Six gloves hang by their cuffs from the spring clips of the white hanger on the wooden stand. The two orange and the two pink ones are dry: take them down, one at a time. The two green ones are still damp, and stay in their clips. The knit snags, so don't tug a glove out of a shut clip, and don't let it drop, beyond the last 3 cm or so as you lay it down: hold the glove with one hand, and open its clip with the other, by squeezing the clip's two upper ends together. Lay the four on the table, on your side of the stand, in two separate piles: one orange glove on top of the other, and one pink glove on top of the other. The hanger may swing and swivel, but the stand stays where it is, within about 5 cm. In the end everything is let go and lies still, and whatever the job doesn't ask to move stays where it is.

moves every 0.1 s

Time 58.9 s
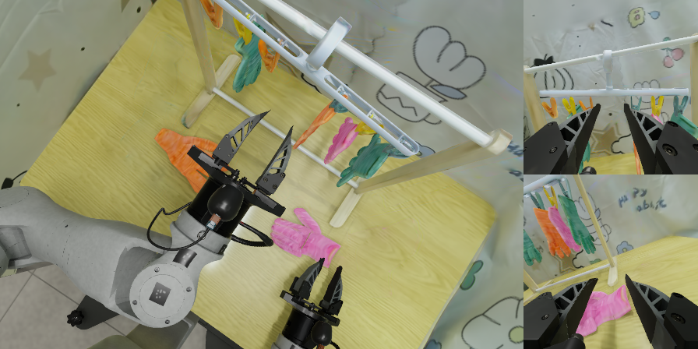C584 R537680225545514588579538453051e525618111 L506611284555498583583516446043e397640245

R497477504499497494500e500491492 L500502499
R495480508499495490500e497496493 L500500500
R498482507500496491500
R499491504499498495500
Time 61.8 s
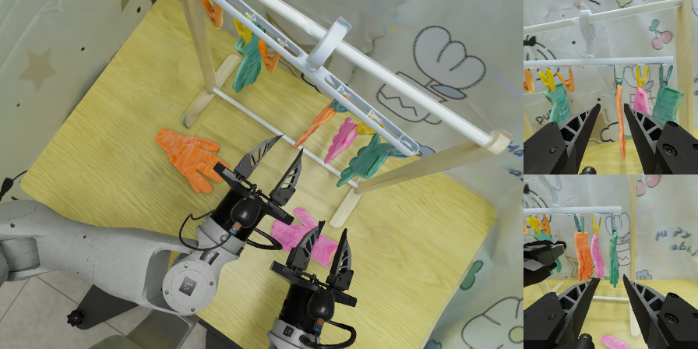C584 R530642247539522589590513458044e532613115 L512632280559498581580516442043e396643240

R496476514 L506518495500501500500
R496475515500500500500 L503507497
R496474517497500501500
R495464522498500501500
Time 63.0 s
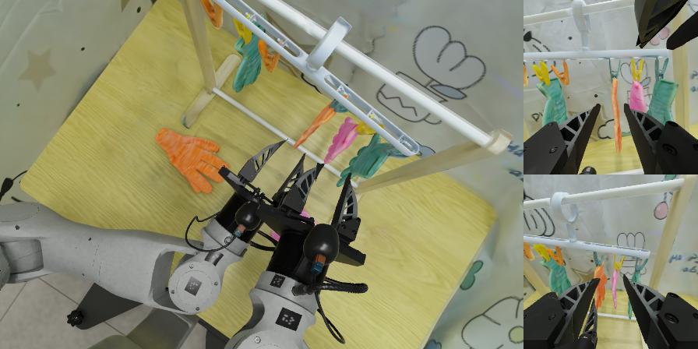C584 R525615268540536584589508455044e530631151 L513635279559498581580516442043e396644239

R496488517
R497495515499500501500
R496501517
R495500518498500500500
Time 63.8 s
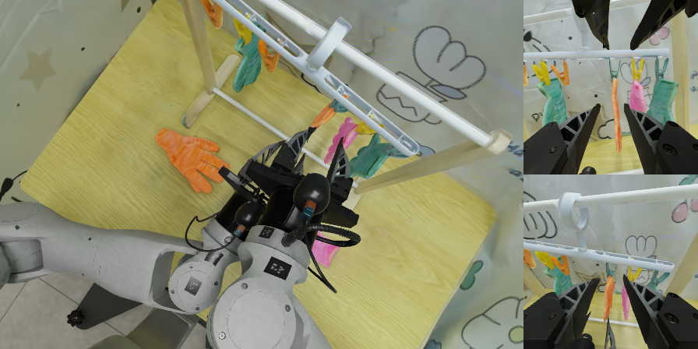C584 R522613280540539583589507454044e528630168 L513635279559498581580516442043e396644239

R500500506499500500500
R499501506
R498500506
R498501506499500500500
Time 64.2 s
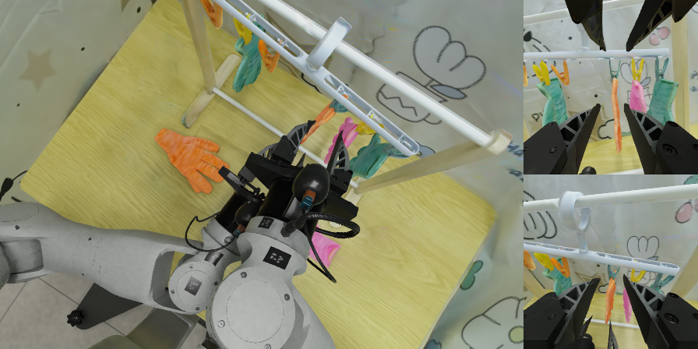C584 R522613282540540583589506454044e529629170 L513635279559498581580516442043e396644239

R499501504e503495506
R499501502e504495503
hold
hold
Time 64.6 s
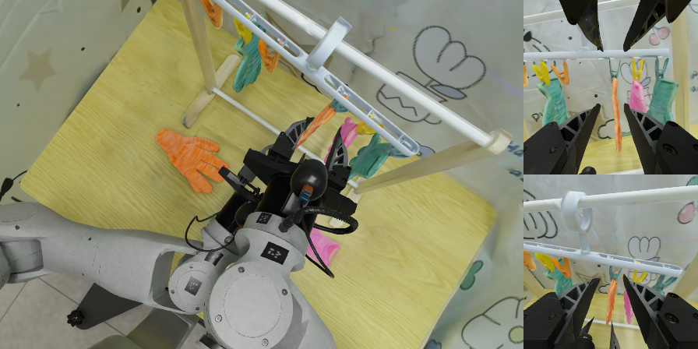C584 R522612283540540582589506454044e530628171 L513635279559498581580516442043e396644239

hold
R501502499
hold
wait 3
R504501500499502500500 L511500510499504500500
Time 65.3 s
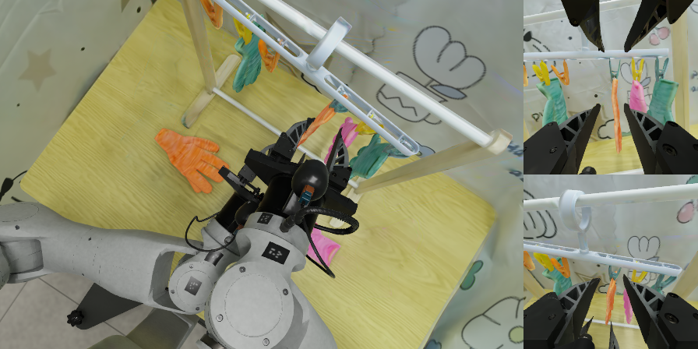C584 R522613282540541582588506453044e530628171 L514635279561498579579515440043e397644240

R508503500499504501500 L522499520499507500500
R506502501500503501500 L515497521500504500500
R502500501 L512497518
L514500517
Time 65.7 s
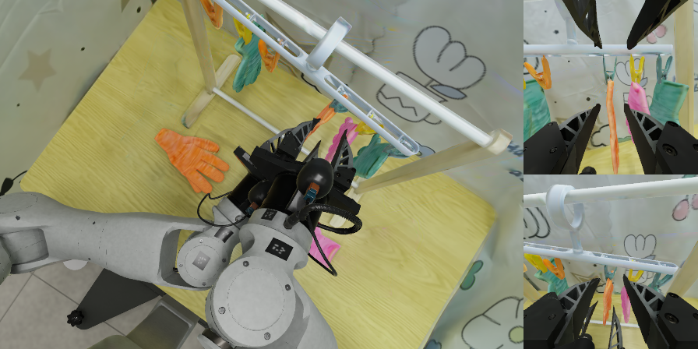C584 R524614282543541580587506451044e529628171 L521635286565499576575515436043e399642244

L514498517
L511497514
L509498511
Re504496500 L508499510
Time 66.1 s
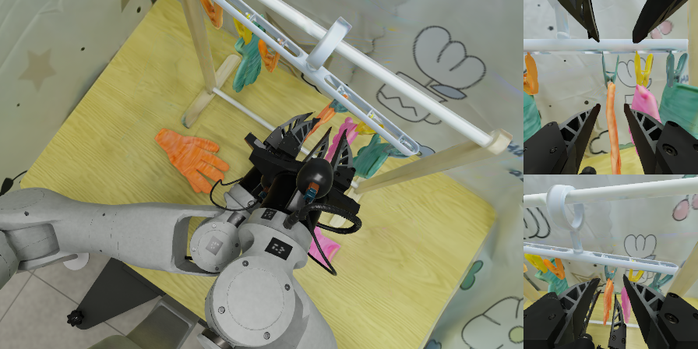C584 R524614283543541580587507451044e529628172 L525635291565499576575516436043e403640245

Re505495500 L507499508
L505499507
L504499506
L504499505
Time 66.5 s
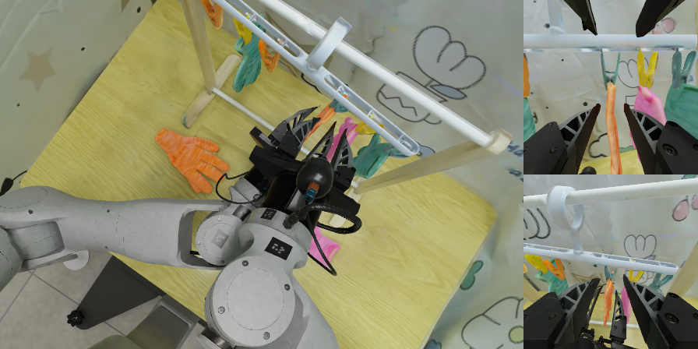C584 R524613283543541580587507451044e530627172 L527635293565499576575516436043e405640246

L505499505
L505499505
L503499504
L501499502499500499460
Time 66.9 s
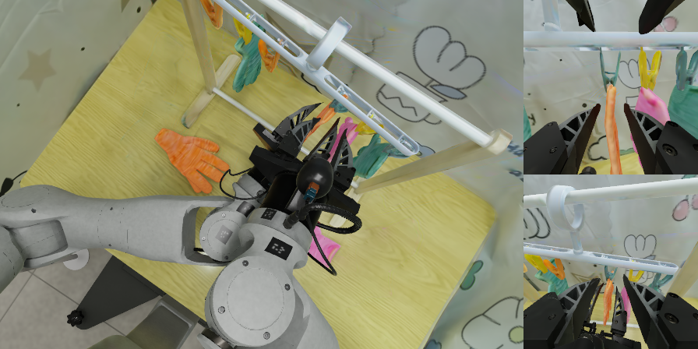C584 R524614283543541580587506451044e530627172 L528635295565499576575515436036e406639246

L501499501499500499460
L500500501499500500471
L500500501500500500492
L500500501500500500494
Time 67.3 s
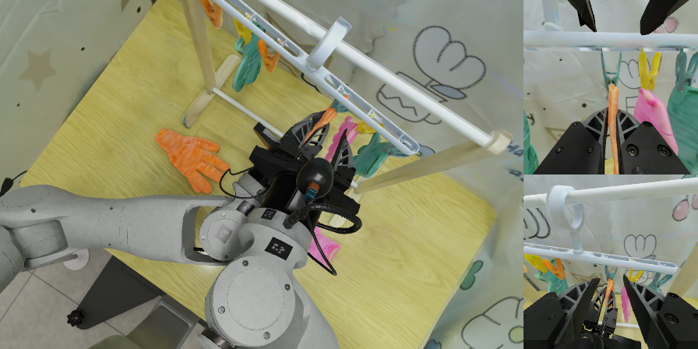C584 R524614283543541580587506451044e530627172 L528635295565499576575515436007e406639246

L500500500500500500494
L500500500500500500494
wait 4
R507505510500500499500
R511509518
R511509516
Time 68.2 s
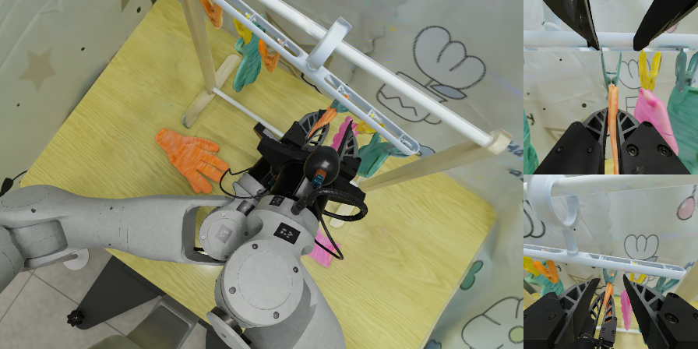C584 R527616287543541580587506450044e531626172 L528635295565499576575515436007e406639246

R507506514
R505505513
R505505512
R504504510
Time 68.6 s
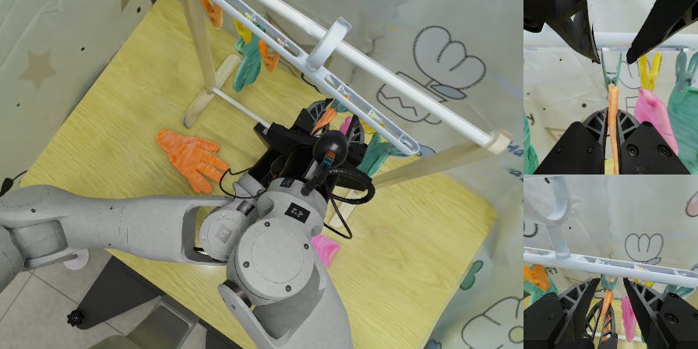C584 R530618292543541580587506450044e531625174 L528635295565499576575515436007e406639246

R502503508
R500502505
R500501504
R501501505
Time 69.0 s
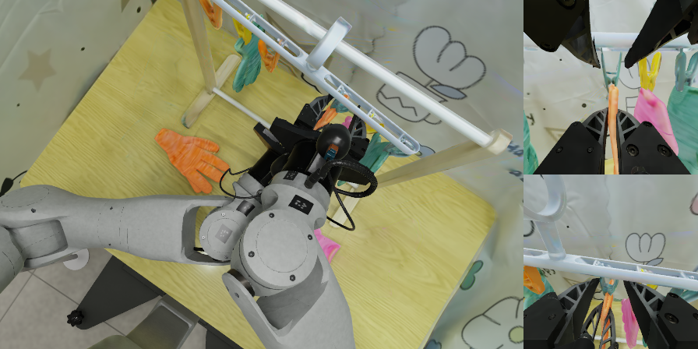C584 R531619293543541580587505450044e531625175 L528635295565499576575515436007e406639246

R500500504
R497499504501500499460 L499500501
R494499504501499499460
R493499504500499500470 L498500502
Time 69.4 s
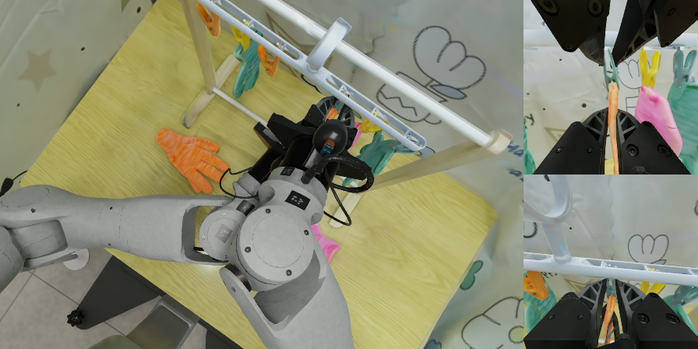C584 R530619295543540581587505451014e530625176 L528635295565499576575515436007e406639246

R498500501499500500486e494505504 L498500502
R498501501500500500486e495505502
R499500501500500501486
hold
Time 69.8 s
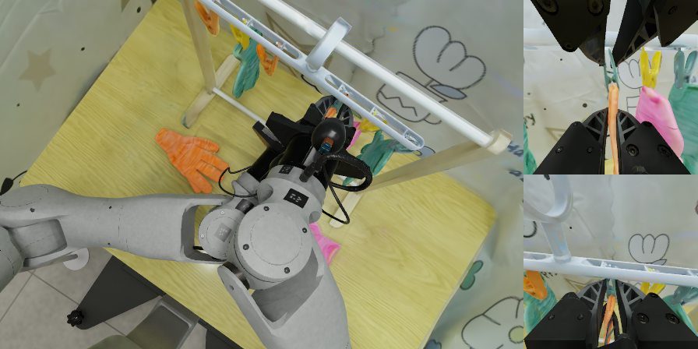C584 R529619295543541581587506451014e529626177 L528635295565499576575515436007e406639246

hold
hold
hold
L497512499
L493525498
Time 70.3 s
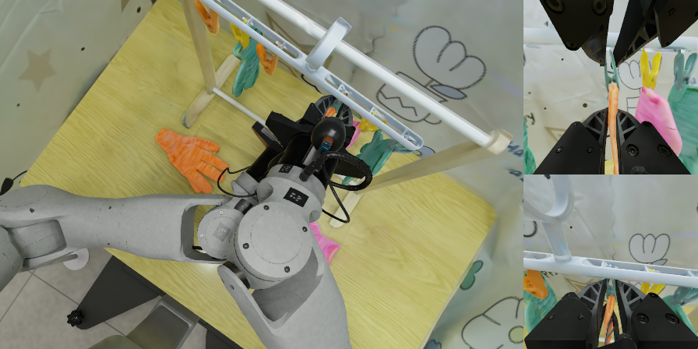C584 R529619295543541580587505451014e529626177 L527636295565498576575514436007e404640246

R502500498 L485524487
R504501497 L479513475
R505501496 L477504469
R503502497500500500531 L475507471
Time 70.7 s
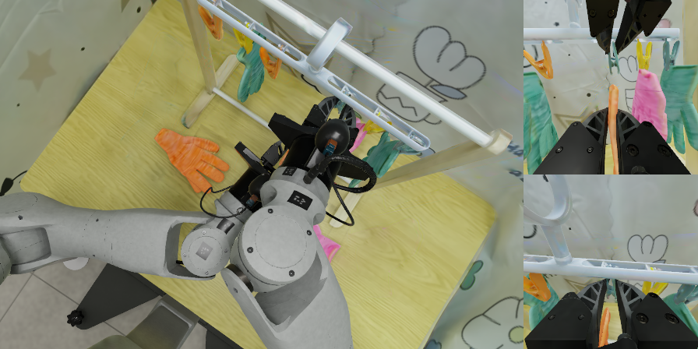C584 R530619295543540581587506451017e530626176 L519640287565498576576514436007e397642243

R502503498500500500531 L474509473499501500494
R500502499500500500524 L476510475
R494495491500500500505 L475514478494501497494e474504485
R489491482 L474518480489502495494e470503483
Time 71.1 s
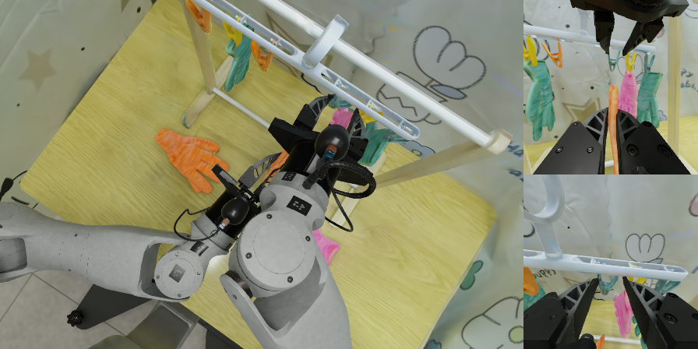C584 R530618292544541580587505450043e530627175 L509644278566500575575508434007e387643239

R488490482 L475518484489502495494
R489491482 L475519487490502495494
R489491480 L473522488489502494494
R490491482 L475522490490502495494
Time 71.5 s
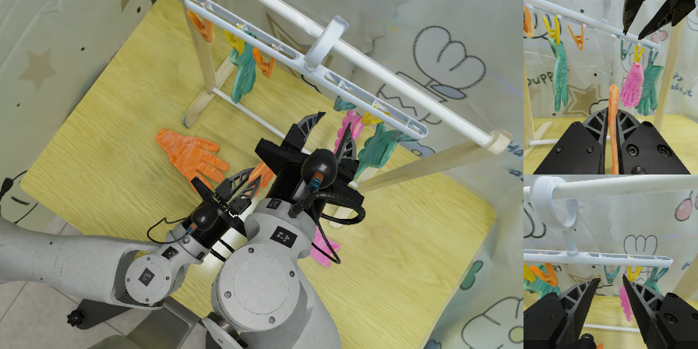C584 R525614284544541580587505450043e529628172 L499651272568504573573490432007e376642235

R493494485504501498500 L474523498492500497494
R496497486508502497500 L472523505493498497494
R494502487507502498500 L474523507493498498494
R496503489507502497500 L475524509494497498494
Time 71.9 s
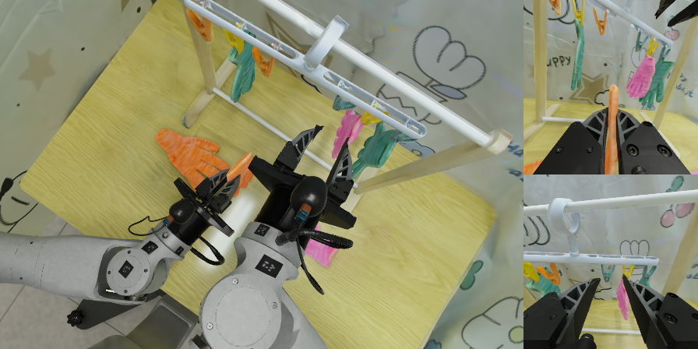C584 R525612279548530582585507448043e529630166 L489659274567508574573479435007e367639233

R497503490509503497500 L474524512494496497494e483494493
R498505490509503497500e492512481 L473527513494497498494
R497506490509503497500e490513481 L472527513494496498494
R497507490509503497500 L472529513494496498494
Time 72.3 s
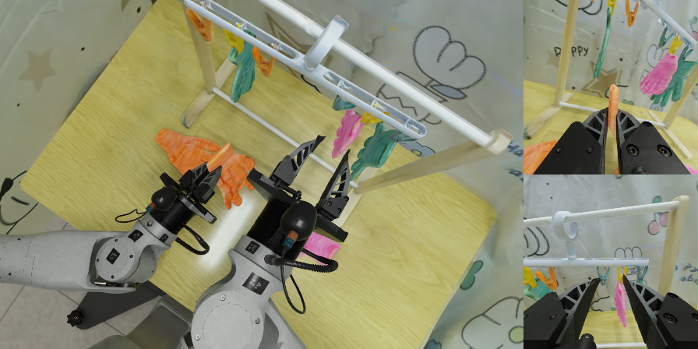C584 R525612275554515582582511444043e527634159 L478668280564511576575469442007e361636232

R497506490509503497500 L474527512493496498494
R498505490509503497500 L473527513494496498494
R498506491509503497500 L474526512496496498494
R499507491509503497500e489509486 L473527512496496499494e492497493
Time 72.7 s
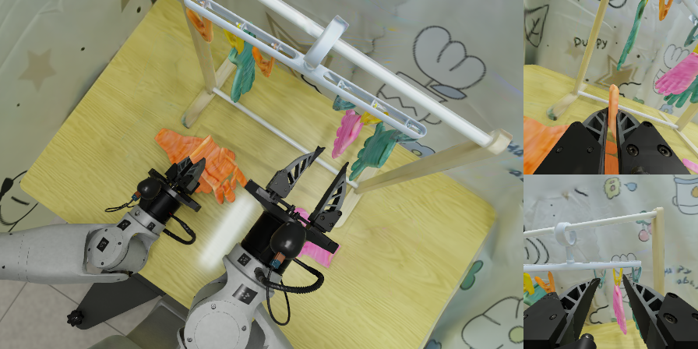C584 R525613271559500581580515441043e526635154 L468676285560513579576461449007e358634231

R498506495504501498500e489509490 L472524513497497500494
R498506498 L468523514498498501494
L467522515498499502494
L468514515
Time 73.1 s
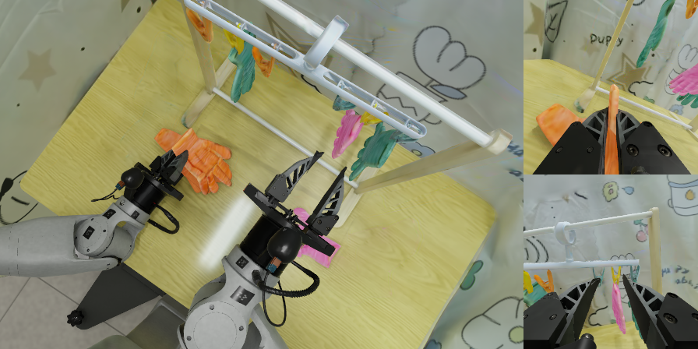C584 R525614270560498580579515441043e523637152 L457684291558515580577458452007e353630231

L467509516
L472506514e487489496
Re493505498 L483504508501500502540e492496491
Re492506498 L489505503500499501540
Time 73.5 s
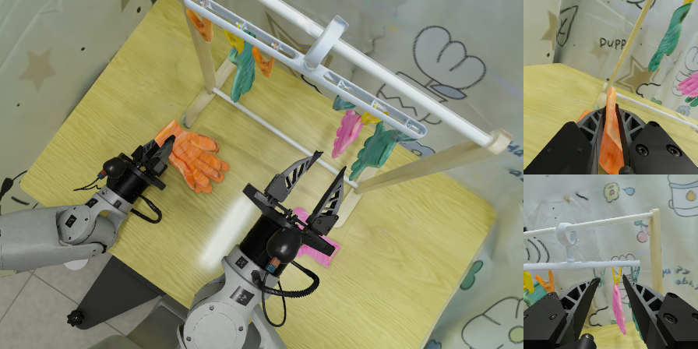C584 R524614270560498580580515441043e522638151 L448685295558515580577460451026e349626231

L493504501499500501536
L492502503499500501515
L489501503
L486501501e493496492
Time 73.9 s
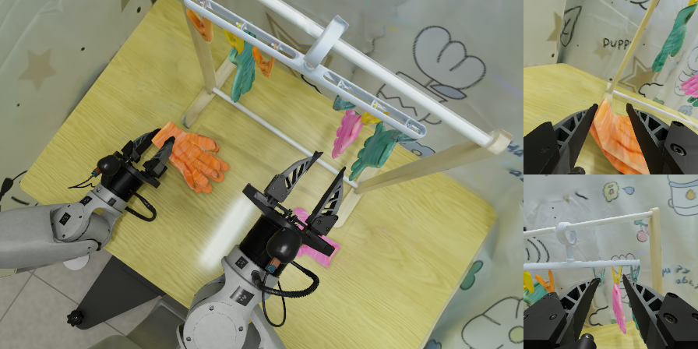C584 R524614270560498580580515441043e522638151 L445685297558515580578460451051e347624231

L482500500e490494490
L478501498
L485486498501501501500
Re494504499 L493472498503502502500
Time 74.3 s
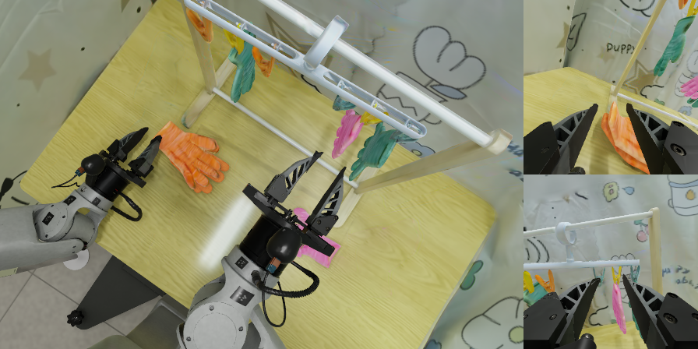C584 R524614270559498580580515441043e521639151 L438681297558515580578461451051e343619230

Re494504499 L498472499503502501500
L503479498505504504500e492490497
L507481498508505506500e495495495
L506483498507504505500
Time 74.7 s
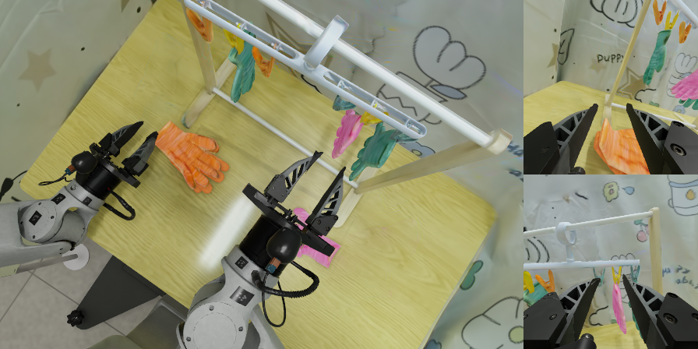C584 R524614270560498580580515441043e520639151 L440671296562511578577470443051e340614230

L504492498504502503500
L503493499504502502500
L504493499504503503500
L504492499504503503500
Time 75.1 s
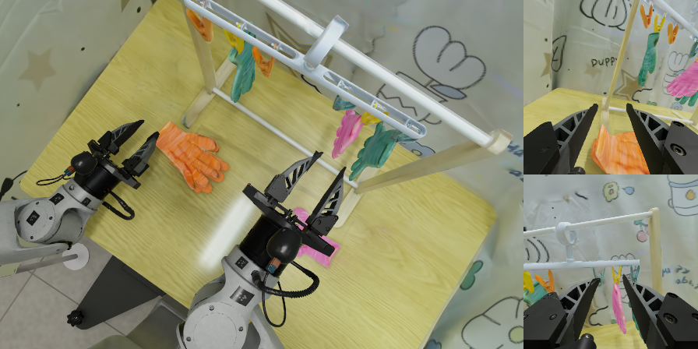C584 R524614270560498580580515441043e520639151 L442667296564509576575476439051e339613231

L503493499503502502500e498499498
L503495499502501502500e498500496
L502496499502501502500
L502496499502501501500
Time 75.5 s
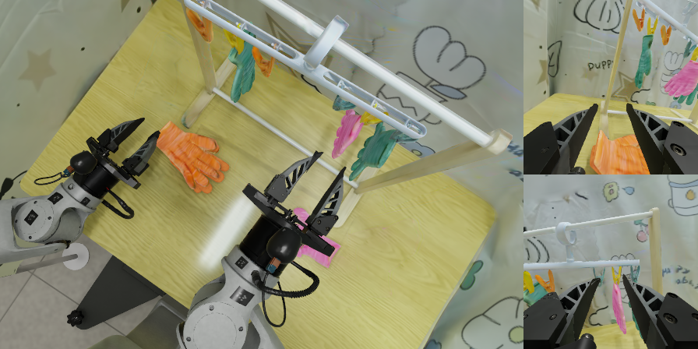C584 R524614270560498580580515441043e520640150 L443665296566507575575480437051e339612231

L502496499502502502500
Re495503499 L502497499
Re495503499
hold
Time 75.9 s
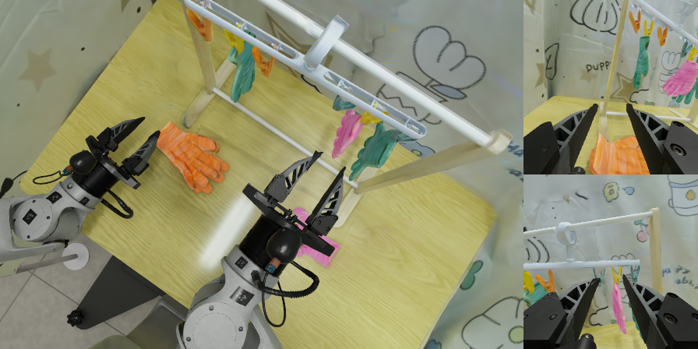C584 R524614270560498580580515441043e519640150 L444663296567507574574482435051e339611232

hold
hold
R504515502500498500500 L512494497500501502493
R508529503500495500500 L524487494500501503493
R512539502499494500500 L532479493500502502495
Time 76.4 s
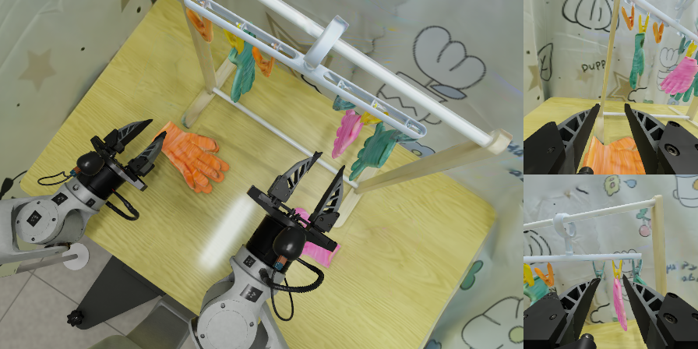C584 R526621271555497583583516446043e521639146 L449661294567511573574485434045e339612232

R509526501499497500500 L522485495
R508526501499497499500 L521485496500501501500
R508531503500494500500 L526486494500501503500
R511540502498494500500 L533479492500502502500
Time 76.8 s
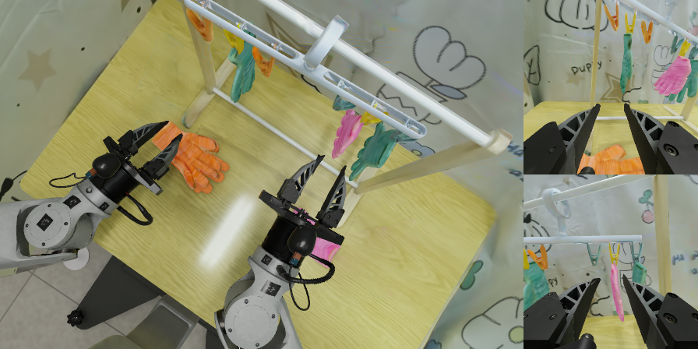C584 R529632272549497587586517452043e523636141 L459656292568514572573488433044e342616233

R508526501499497500500 L522484495
R504512499 L523483496500501501500
R500503499 L528484494499501503500
L534476492500502502500
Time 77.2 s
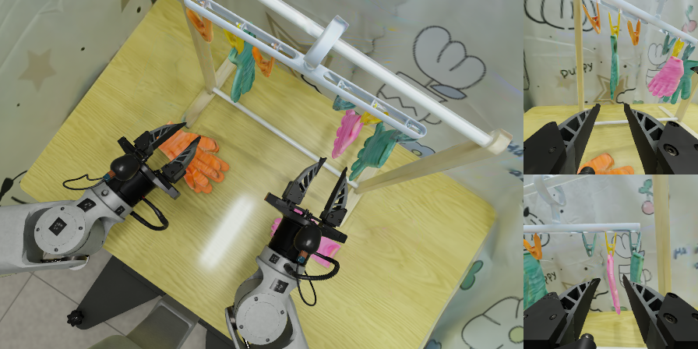C584 R530637272548498588587517453043e524636139 L469651290568519571573492432044e347622233

L522484496
L522483496500501500500e516518498
L527484494499501503500
L534476492499502501500
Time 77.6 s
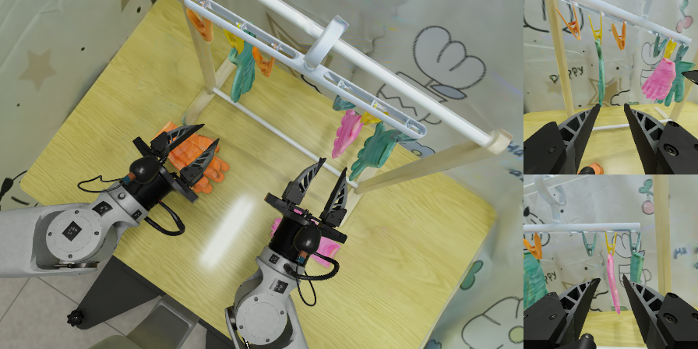C584 R530637272548498588587516453043e524636139 L478645288568522569572495431044e354629233

L522483495
L522484495500501500500
L528485493499501503500
L536477492499502502500
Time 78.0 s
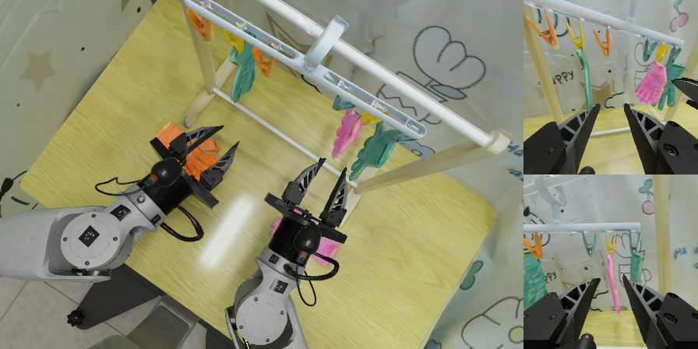C584 R530637272547498588587516453043e524636139 L488640285568526568571497430044e364636235

L523482495
L523483495500502500500
L528485493499502503500
L535478492499502502500
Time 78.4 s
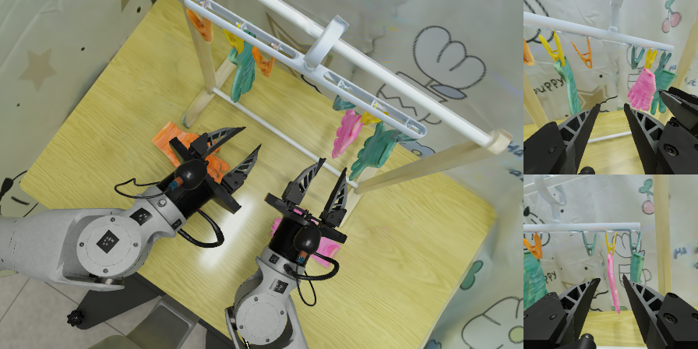C584 R530637272547498588587516453043e524636139 L497634283569529567570500428044e377641237

L523484495
L522485494500501501500
L527486493499502503500
L536478490499503502500
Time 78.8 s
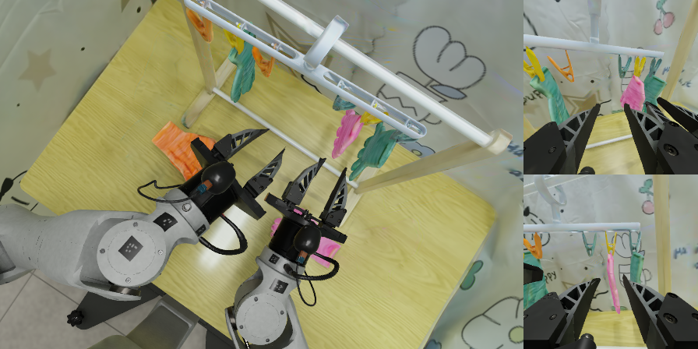C584 R530637272547498588587516453043e524636139 L507629281568533565568502427044e391644238

L523485495
L523484493499502501500
L528485493499502503500e538493511
L533479492499502502500e542488515
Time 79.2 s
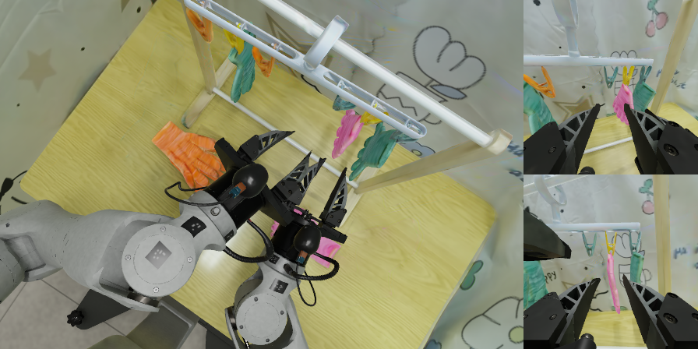C584 R530637272547498588587516453043e524636139 L516624279568537563567504426044e404643240

L522484495
L519486495500501501500
L518490494500501502500e521489511
L518489494e518486515
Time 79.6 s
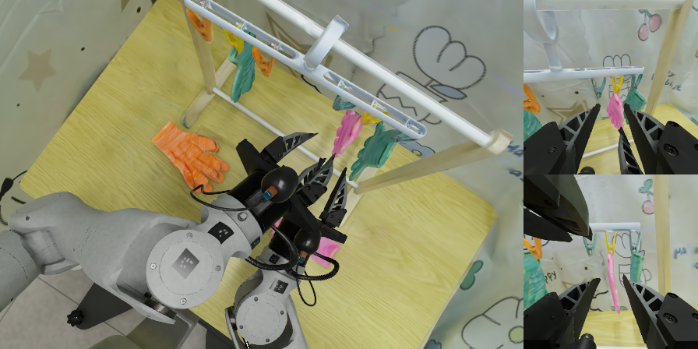C584 R530637272547498588587516453043e524636139 L523619277568539562566505425044e414639244

L514489497501502501500
L511493498
L509493497500501501500
L507495498e508488513
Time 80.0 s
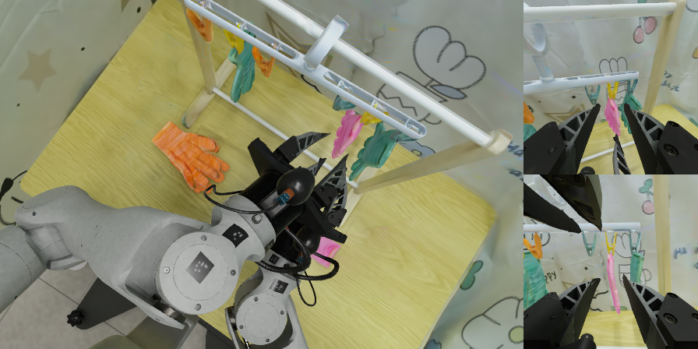C584 R530637272547498588587516453043e524636139 L527617276568540561565506424044e418637246

L508495498e506486516
L506495500
L506496499500500501500
L507497498
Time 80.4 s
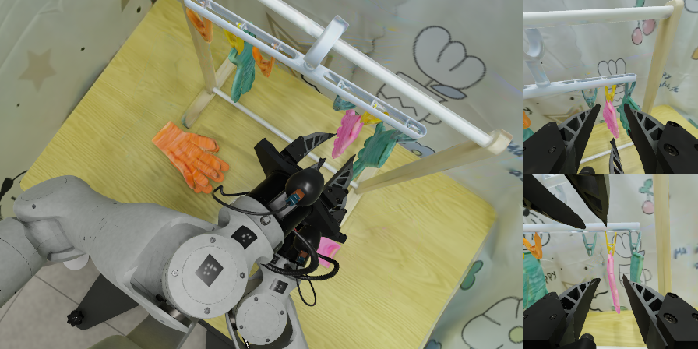C584 R530637272547498588587516453043e524636139 L529616276568540562565507424044e420633250

L505497498e503491510
L502498499e500492510
L500498501
hold
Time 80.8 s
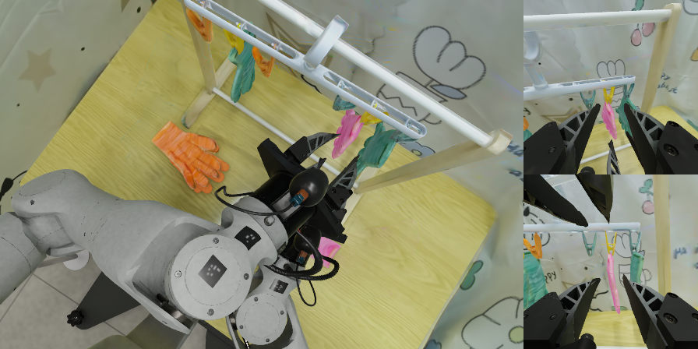C584 R530637272547498588587516453043e524636140 L530615276568540562565506424044e421632251

hold
R507499514499500499500
R514499527498501497500
R511497521
R510498518
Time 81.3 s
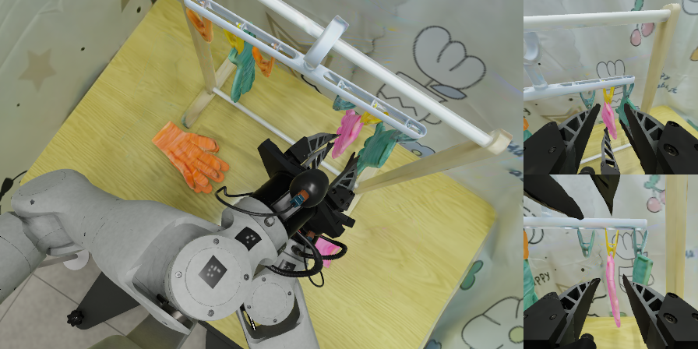C584 R534637280548498588587513453043e524637146 L530615276568540561565506424044e421631252

R512499523
R515498527
R514498524
R509499515
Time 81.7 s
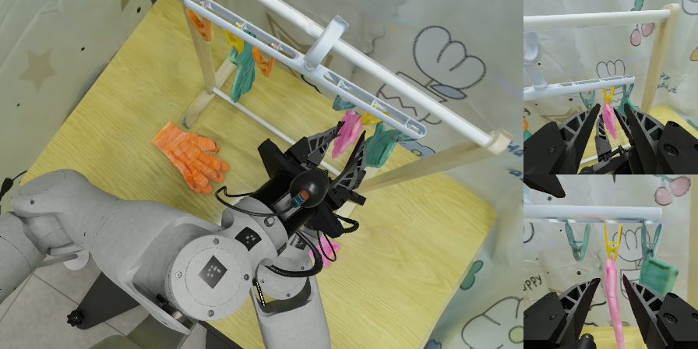C584 R539637289548498588587513453043e523637153 L530615276568540561565506424044e421631252

R505499509
R503499507
R501499504500500501460
R500499502500500500460
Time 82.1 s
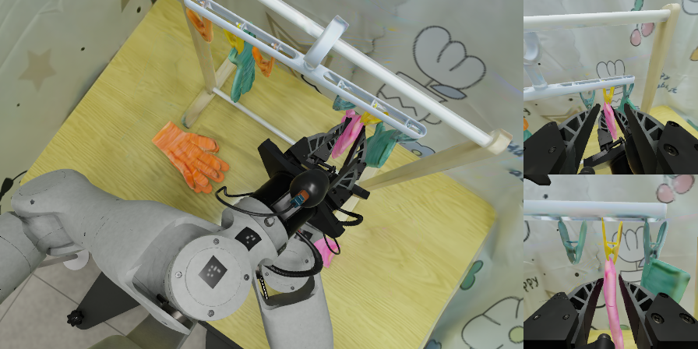C584 R540637290548498588587513452019e523637155 L530615276568540561565506424044e421631252

R499499501500500500471
R499499501500500500490
hold
hold
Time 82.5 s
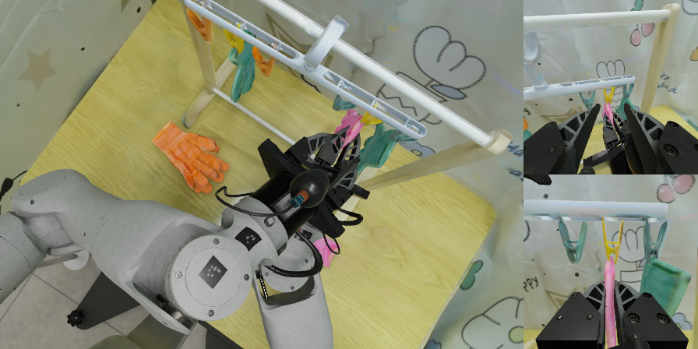C584 R540637291548498588587513452005e523637155 L530615276568540561565506424044e421631252

hold
R497499495500504500496
R494499490500507500496
R492501493500504501496
